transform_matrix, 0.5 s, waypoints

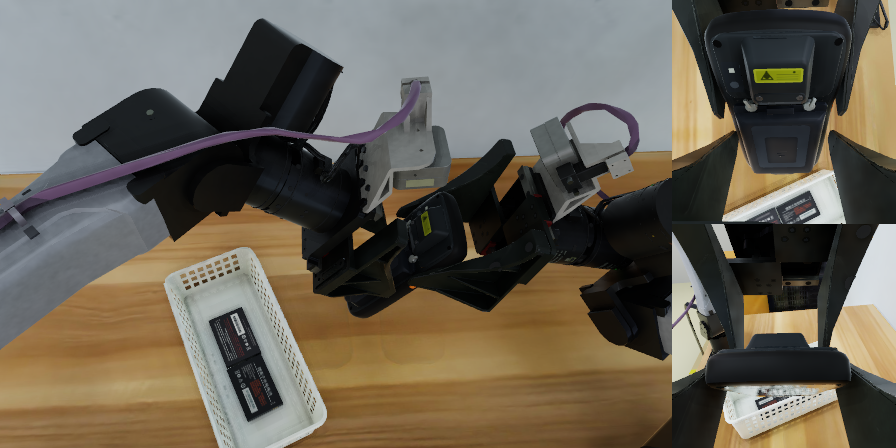R 191 -37 290, 4 97 22, 100 -2 -8, 75. L 190 -5 272, -7 -81 -58, -100 3 7, 68. Camera -64 74 723, 54 -7 -84, -7 -100 3
right matrix: 0.075 0.997 0.036 0.191 -0.227 -0.018 0.974 -0.037 0.971 -0.081 0.225 0.290; gripper: 0.075
left matrix: 0.037 -0.997 -0.067 0.190 -0.580 0.033 -0.814 -0.005 0.814 0.069 -0.577 0.272; gripper: 0.068

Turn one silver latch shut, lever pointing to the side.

right matrix: 0.078 0.996 0.037 0.189 -0.225 -0.018 0.974 -0.036 0.971 -0.084 0.223 0.290; gripper: 0.034
left matrix: -0.011 -0.998 -0.057 0.177 -0.556 0.053 -0.830 0.000 0.831 0.023 -0.555 0.310; gripper: 0.012
